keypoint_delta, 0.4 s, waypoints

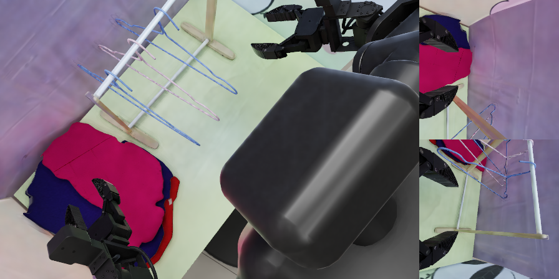R 123 682 405, -78 55 29, 41 11 91, 90. L -276 683 7, -57 55 61, 67 -12 73, 70. Camera 1012, 0 98 19, 100 0 0

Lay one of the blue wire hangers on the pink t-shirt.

R491524475477432521489511475 L559527422513457519546520541
